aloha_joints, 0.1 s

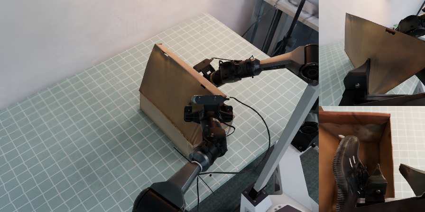R joints 39 97 -65 -30 38 56, 361 -102 106, 51 -1 -86, 3 -100 3, 54. L joints -77 61 -41 68 35 -81, 207 33 253, 70 -55 -46, -61 -79 2, 97. Camera -192 521 1042, 49 -37 -79, -60 -80 0
[-1.345, 1.063, -0.722, 1.195, 0.609, -1.413, 0.96, 0.678, 1.698, -1.129, -0.522, 0.661, 0.977, 0.54]

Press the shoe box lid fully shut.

[-1.344, 1.060, -0.732, 1.183, 0.629, -1.402, 0.97, 0.676, 1.675, -1.160, -0.475, 0.700, 0.933, 0.55]
